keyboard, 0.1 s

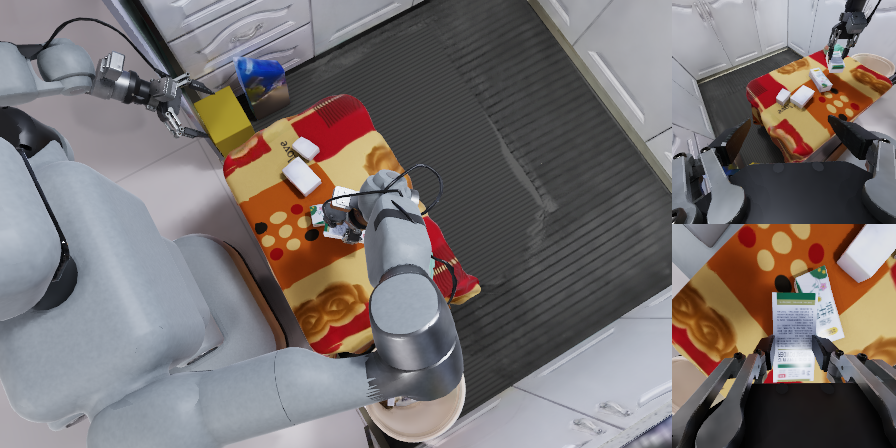R 25 1092 220, -18 98 3, 17 0 99, 46. L -285 972 460, 78 62 -5, -6 0 -100, 100. Camera 1700, 0 98 21, 100 0 0

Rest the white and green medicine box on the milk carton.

R> a4 r2 w9 q4 x2
